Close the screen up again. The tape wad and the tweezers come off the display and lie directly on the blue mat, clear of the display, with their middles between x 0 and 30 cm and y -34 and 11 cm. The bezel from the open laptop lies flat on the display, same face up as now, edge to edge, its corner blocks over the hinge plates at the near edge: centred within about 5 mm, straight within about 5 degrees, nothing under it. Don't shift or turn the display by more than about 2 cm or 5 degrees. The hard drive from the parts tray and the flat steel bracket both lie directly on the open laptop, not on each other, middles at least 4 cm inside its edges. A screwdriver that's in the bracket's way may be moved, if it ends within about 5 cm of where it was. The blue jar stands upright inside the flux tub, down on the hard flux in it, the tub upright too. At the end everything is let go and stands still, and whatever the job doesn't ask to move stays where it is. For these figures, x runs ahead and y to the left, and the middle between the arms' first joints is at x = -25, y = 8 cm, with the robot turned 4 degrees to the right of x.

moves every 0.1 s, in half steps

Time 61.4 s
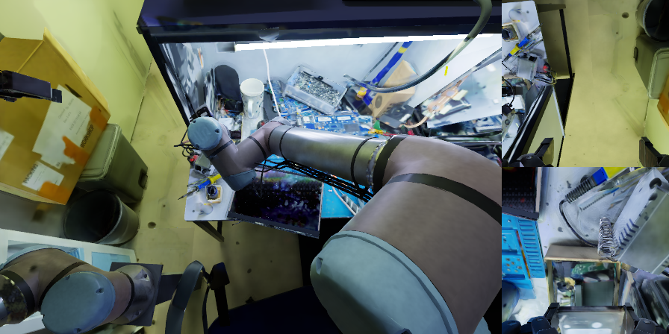C565 R472667359500584554400500500069 L395579326504587549400500507088

R534464452500504500490
R555450425502508501490
R587456389503524499490
R614466363503536499490
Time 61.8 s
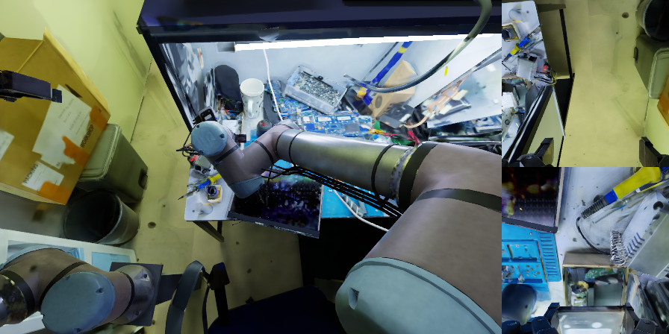C565 R477662354501584554400500502069 L395579326504587549400500507088

R650480368503548499490
R677490380503554499490
R700496405503558499490
R717498425502560501490
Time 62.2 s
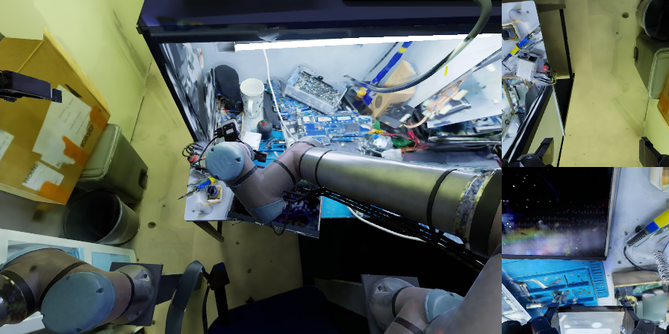C565 R498660337513583554403500525069 L395579326504587549400500507088

R726500442502560501490
R731500451502560501490
R733502454503560499490
R733502454503560499490
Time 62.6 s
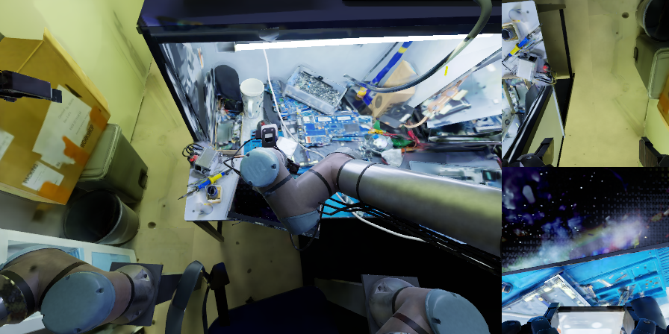C565 R522659331525583550411499545069 L395579326504587549400500507088

R735502455503560499490
R733502454503560499490
R733502454503560499490
R733502454502560501490
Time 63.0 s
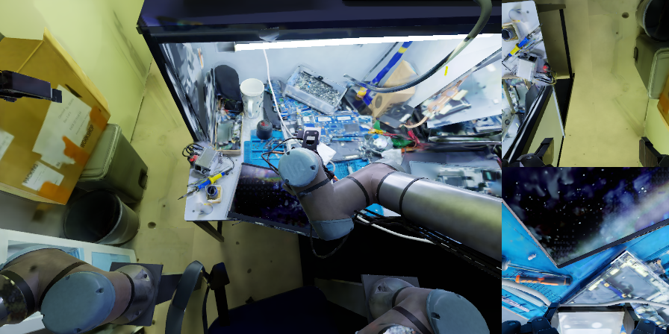C565 R550659326536582543425498566069 L395579326504587549400500507088

R732500456502560501490
R732500456502560501490
R733500459502560501490
R732502460503560499490
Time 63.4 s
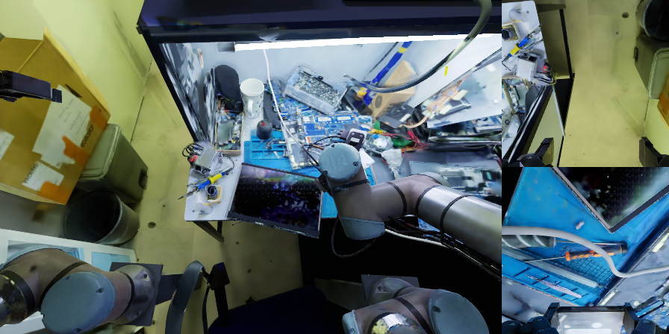C565 R578659322546582534444498583069 L395579326504587549400500507088

R732502465503560499490
R732502469503560499490
R734502475503560499490
R734502479502560501490
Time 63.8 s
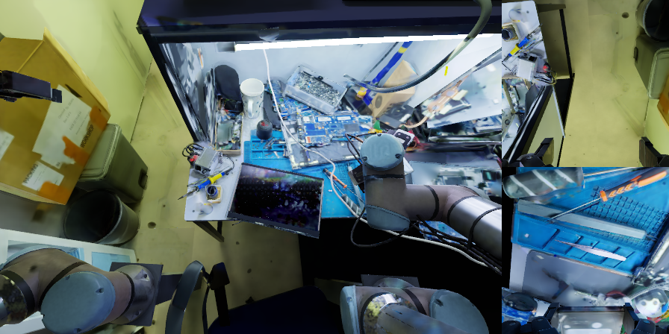C565 R610659318554582521469496595069 L395579326504587549400500507088

R725522484502552501490
R714546487502546501490
R682574488502532501490
R654596490500520500490
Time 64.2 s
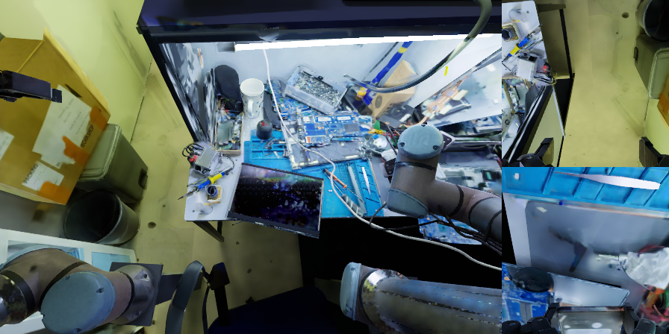C565 R633662317557582511487495599069 L395579326504587549400500507088

R615596492500510500490
R585588492
R555576495
R533564497
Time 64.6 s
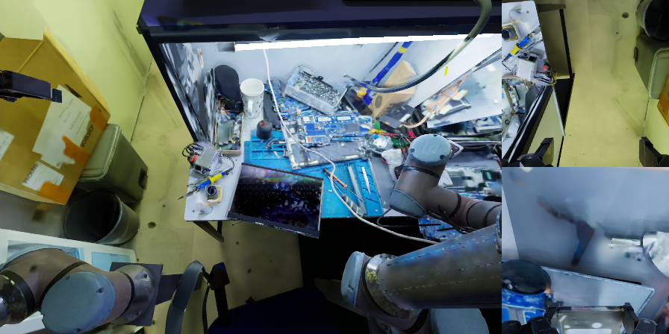C565 R647674316557582509491495599069 L395579326504587549400500507088

R517550498
R508538497
R504526497
R503516499
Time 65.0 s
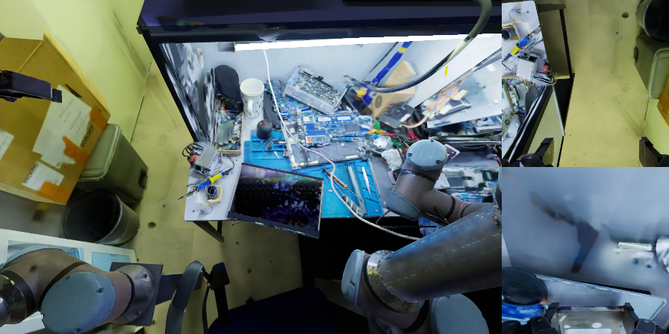C565 R648679316557582509491495599069 L395579326504587549400500507088

R500510500500500500519
R500506500500500500519
R500504500499500502519
R500502500499500502519
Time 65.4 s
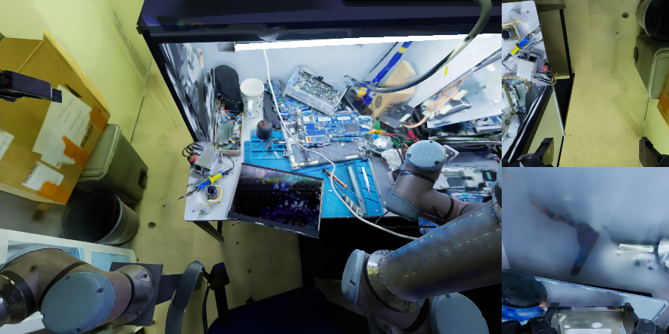C565 R648680316557581509491495599069 L395579326504587549400500507088

R500502500499500502519
hold
hold
hold
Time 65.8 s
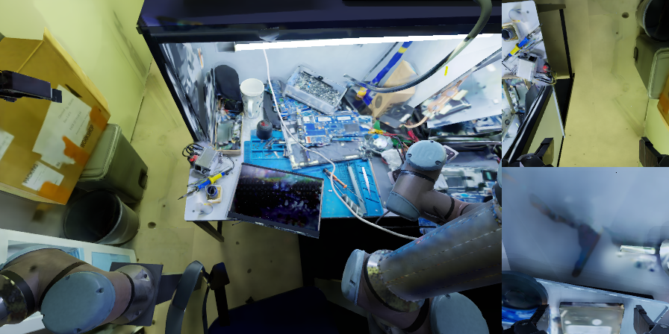C565 R648680315557582509491496600088 L395579326504587549400500507088

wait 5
R498490499
R496480500
R488454505
R483428511
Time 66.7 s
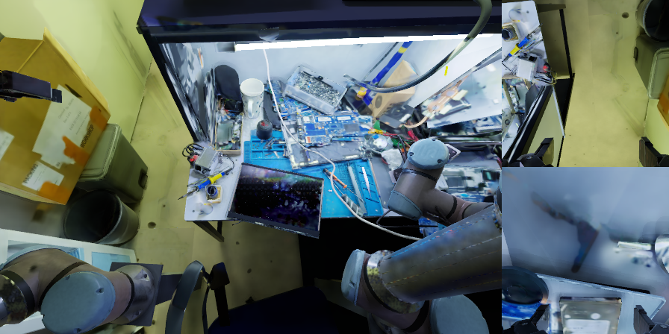C565 R648678316557582509491495600088 L395579326504587549400500507088

R471408526
R464394540
R462398543
R463406546
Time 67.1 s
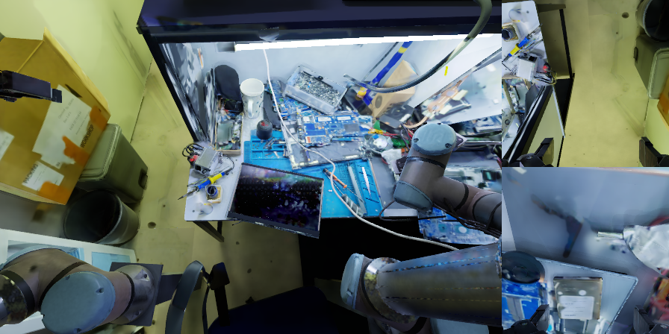C565 R644666320557582509491495600088 L395579326504587549400500507088

R470426536
R476444528
R484464519
R490478511
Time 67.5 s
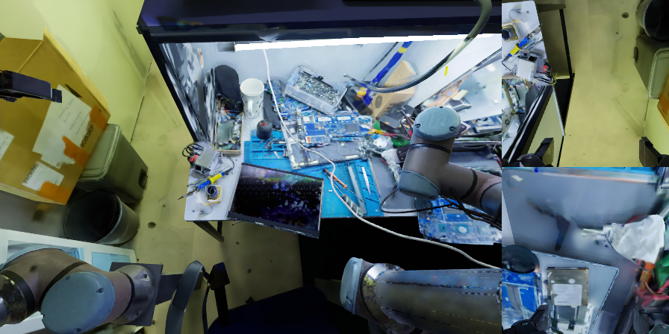C565 R642659323557582509491495600088 L395579326504587549400500507088

R495488506
R496494503
hold
hold
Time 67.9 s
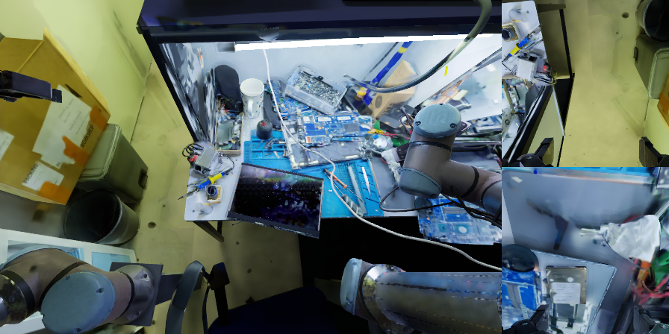C565 R641658324557582509491495600088 L395579326504587549400500507088

hold
hold
hold
hold
